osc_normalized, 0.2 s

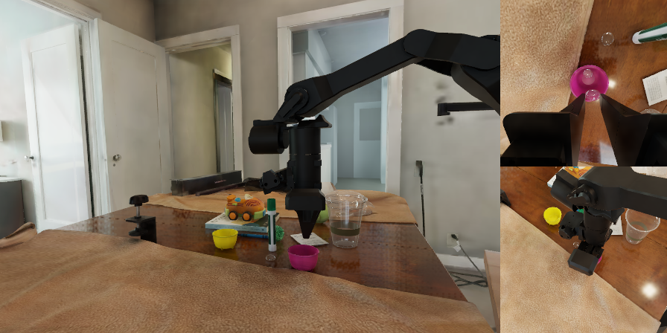R 411 68 73, 0 0 -100, 42 -91 0, 14. Camera 189 541 239, 59 -80 -8, -80 -59 -3

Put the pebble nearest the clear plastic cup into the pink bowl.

[0.002, 0.003, -0.005, -0.003, -0.005, 0.003, 1.00]
